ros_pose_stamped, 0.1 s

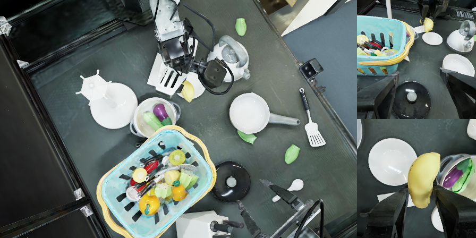R 56 -141 97, 1 16 -99, 81 57 10, 30. L 54 175 173, 16 -93 -34, -97 -21 12, 59. Camera 162 39 759, -9 -15 -99, -86 50 0
right_pose: {position: {x: 0.0560, y: -0.1411, z: 0.0971}, orientation: {x: -0.455, y: -0.887, z: -0.075, w: 0.033}}
right_gripper: {position: 0.0299}
left_pose: {position: {x: 0.0538, y: 0.1751, z: 0.1729}, orientation: {x: 0.658, y: -0.487, z: 0.413, w: 0.398}}
left_gripper: {position: 0.0592}

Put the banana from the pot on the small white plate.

right_pose: {position: {x: 0.0327, y: -0.1498, z: 0.0826}, orientation: {x: -0.458, y: -0.885, z: -0.081, w: 0.029}}
right_gripper: {position: 0.0000}
left_pose: {position: {x: 0.0538, y: 0.1750, z: 0.1730}, orientation: {x: 0.658, y: -0.488, z: 0.414, w: 0.398}}
